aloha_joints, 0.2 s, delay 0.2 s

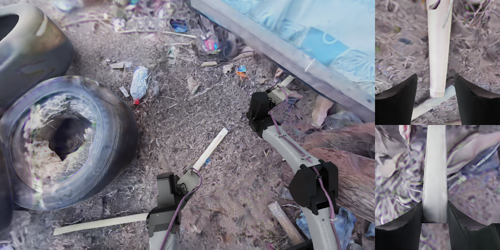R joints -5 168 130 8 58 26, 630 -418 44, 38 -88 -27, -92 -40 1, 30. L joints -10 119 75 -40 8 47, 362 171 72, 7 -15 -99, -84 -54 2, 49. Camera 494 36 719, 21 -2 -98, -33 -94 -5
[-0.176, 2.081, 1.312, -0.705, 0.133, 0.817, 0.56, -0.084, 2.940, 2.270, 0.136, 1.016, 0.452, 0.35]

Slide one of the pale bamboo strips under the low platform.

[-0.182, 2.086, 1.307, -0.698, 0.129, 0.824, 0.55, -0.115, 3.022, 2.431, 0.096, 0.983, 0.407, 0.00]
